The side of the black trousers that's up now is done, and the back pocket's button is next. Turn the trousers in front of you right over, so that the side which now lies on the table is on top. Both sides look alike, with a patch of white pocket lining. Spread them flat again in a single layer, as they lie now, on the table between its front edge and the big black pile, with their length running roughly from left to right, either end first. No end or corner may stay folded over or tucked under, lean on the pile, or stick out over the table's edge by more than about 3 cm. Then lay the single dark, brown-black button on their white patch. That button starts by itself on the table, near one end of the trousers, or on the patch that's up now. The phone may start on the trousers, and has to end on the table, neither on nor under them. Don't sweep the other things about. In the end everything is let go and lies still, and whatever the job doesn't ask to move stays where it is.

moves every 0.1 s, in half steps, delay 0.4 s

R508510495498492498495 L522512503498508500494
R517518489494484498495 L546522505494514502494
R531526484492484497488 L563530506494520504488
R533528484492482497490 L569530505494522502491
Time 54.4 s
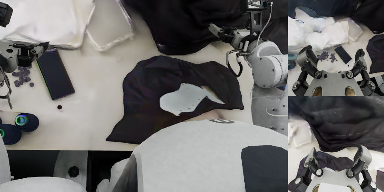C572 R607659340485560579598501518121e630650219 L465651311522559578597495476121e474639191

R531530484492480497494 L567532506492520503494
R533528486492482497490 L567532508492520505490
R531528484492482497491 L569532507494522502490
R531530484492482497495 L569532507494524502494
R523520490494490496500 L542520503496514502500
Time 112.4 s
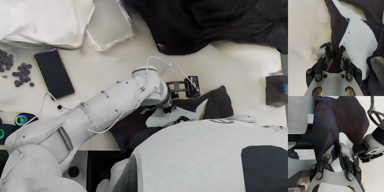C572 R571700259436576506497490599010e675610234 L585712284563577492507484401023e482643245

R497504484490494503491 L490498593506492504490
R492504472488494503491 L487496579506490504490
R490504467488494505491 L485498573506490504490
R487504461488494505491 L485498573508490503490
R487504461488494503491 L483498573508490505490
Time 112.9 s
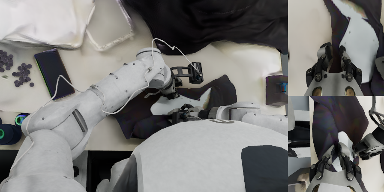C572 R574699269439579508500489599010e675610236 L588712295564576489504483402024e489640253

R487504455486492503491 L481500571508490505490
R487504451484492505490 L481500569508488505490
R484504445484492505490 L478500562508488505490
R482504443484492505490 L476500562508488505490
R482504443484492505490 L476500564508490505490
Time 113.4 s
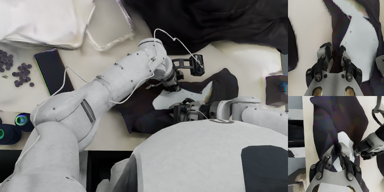C572 R576700273440579510501488599011e675610236 L590711300564576489504482402024e492638258

R482504445486492505490 L476500568508490505490
R482504443484492505490 L476502568508488505490
R482504441484490505490 L476502566511488507490
R500500500500500500490 L500500500500500500490
R500500500 L500500500
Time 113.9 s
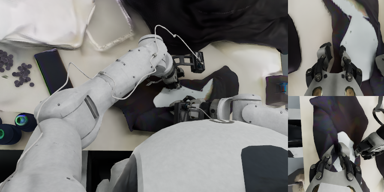C572 R576700275439579511501488599011e675610237 L590711302565575488503482402025e494637259

R498502494 L496500504
R499502492 L496500506
R499502492 L496500506
R499502492 L498500506
R499502492 L498500506
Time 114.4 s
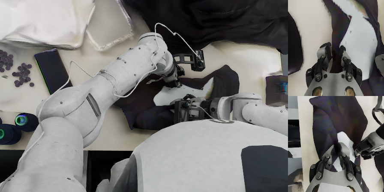C572 R576700276439579511502487599011e675610237 L590711303565575488503481402024e495636260

R499502492 L498500506
R499502492 L498500506
R500502494 L498500506
R500502494 L498500506
R496508502492498499490 L495500514504498502490
R493516511484498495490 L491500521504498504490
R487520523480500493490 L488500531506498506490
R484518531480500495490 L486500535506498506490
R487512523488500497490 L490498529506498504490
R491510519490500497490 L494496524506498504490
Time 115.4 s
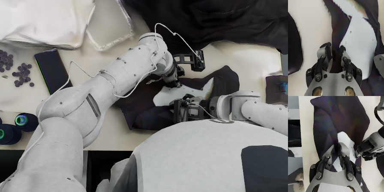C572 R576702276441580505500494600011e673612239 L590711303565575488503482402024e495636260

R493512516488498497490 L495496522e495488518
R493512518490500497490 L496494524e495486520
R493508516492500497490 L495494522
R497508512494500496491 L499494518504498502490
R499506508 L501494514
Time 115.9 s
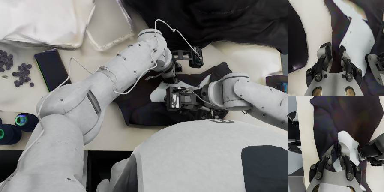C572 R573705281444582493500508600011e668618245 L588712307562578490505484401024e495635262

R499506508496502498491 L503492514
R499508510494500498491 L503492516
R499510512494500496491 L501492518
R501508510 L503492516504498500490
R502506506498502498536 L505492512
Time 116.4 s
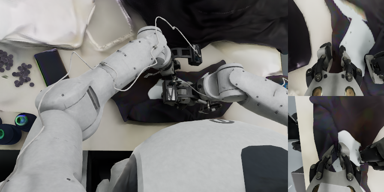C572 R572707283445583489500514599011e665621249 L586712309561579491505485401024e494633264

R502506502498502498536 L507492510e497492512
R502504502500500498527 L504494506e497492512
R504502504502500498508 L504496504
R506502504 L504496504
R504502504 L504496502
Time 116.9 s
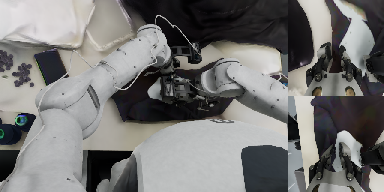C572 R571707285446583485500517598038e663622251 L586712311561579493507486401024e494633265

L504496500
L504496500
hold
hold
hold
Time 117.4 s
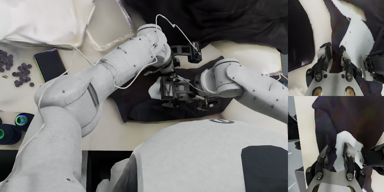C572 R571708285446583486500517599045e663623251 L586711312561579494506487401024e494632265

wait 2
R500500494492502501500
R497500488486504501500
R498500494490502501500
R497500492488502501500
R497500488484504501500
R497500490486504501500
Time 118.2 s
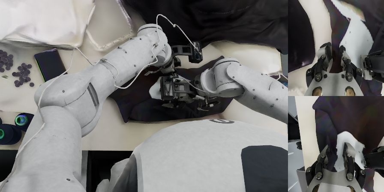C572 R571708284446582483502522598045e662623251 L586711312561579494506487401024e494632266

R499502490490502501500
R499502484492500501500
R499502482492500499500
R499502478492498499500
R498502474492498501500
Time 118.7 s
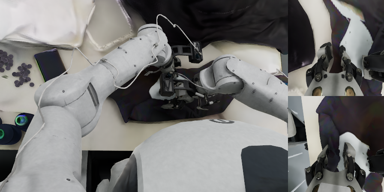C572 R570707282444580476504531595046e661623252 L586711312561579493506487401023e494632266

R498502472492498501500 L498500504
R498502468492498501500 L498500506
R500500500500500500500 L498498506
R500500500 L499498508
L499498508
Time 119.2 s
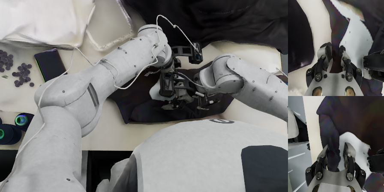C572 R571707281445579474506534594047e661624253 L587711311561579493505487401023e494632266

R500500496 L499498508
R500500494 L498498506
R500500494 L500498506
R500500494 L500498506
R500500494 L500500504
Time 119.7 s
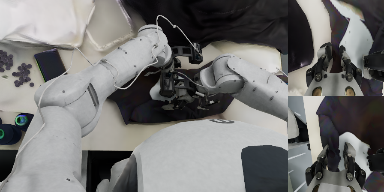C572 R571707282445579475506534594047e661623253 L587711311561579493505487401023e494632266

R500502494 L498498504
R495490492 L498498506
R491480491498496500500 L500498504
R479478481 L500500504
R466480474496496502500 L500498504
R470486474496496504500 L500498504
R470490474496496504500 L500498504
R474496472 L502498504
R472496468 L502498504
R476498468 L502496504
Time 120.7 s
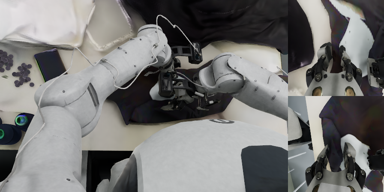C572 R568703280446580474505534594047e661623253 L586712311561579493505487401023e494632266

R478498467494498502500 L502496506
R478498465494496502500 L502496506
R480498463494496502500 L502496506
R480500463494496502500 L504496506
R479500461494496502500 L504494506
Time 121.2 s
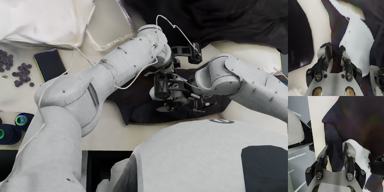C572 R564702279446580475506534594047e660624254 L586712311560579493505487401023e494632266

R484502465494496502500 L504494506
R486502465492496505500 L504494506
R488502465492494505500 L504494506
R488502465492494505500 L504494506
R486500465492496503500 L505494508
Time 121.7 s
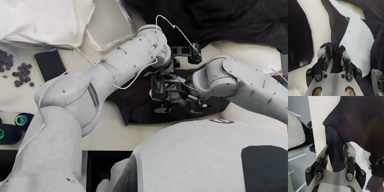C572 R562702278446580476507533594048e659625254 L586712311560579492505487401023e494632266

R486500467492496503500 L505494508
R486500467494496504500 L505494508
R488500467494496504500 L505494508
R488504465492496503500 L505494508
R488506467492496503500 L505494508
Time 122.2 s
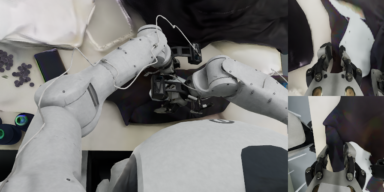C572 R562702278446580475507534594048e659625254 L586712311560579492505486401023e494632265

R488510467492496503500 L505494508
R488512465492494505500 L505494508
R488512465494494504500 L505494508
R490512465492496503500 L505494508
R489512463492496503500 L505494508
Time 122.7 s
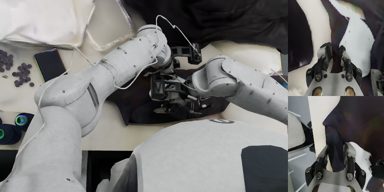C572 R562703278446580475507534594048e659625254 L586712311560579492505486401023e494632265

R489514463492496503500 L505494508
R489514461492494503500 L505494508
R489516461492494503500 L505494508
R500500500500500500500 L505494508
R500500500 L505494508
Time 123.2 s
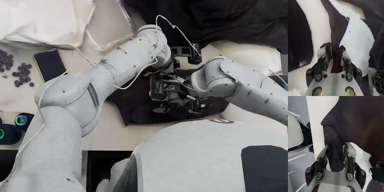C572 R562704279445580476507533594048e658626254 L586712311560579492505486401023e494632265

R500500496 L505494508
R500500496 L502494506
R500498498 L502494506
L502496506
R500498500 L502496506
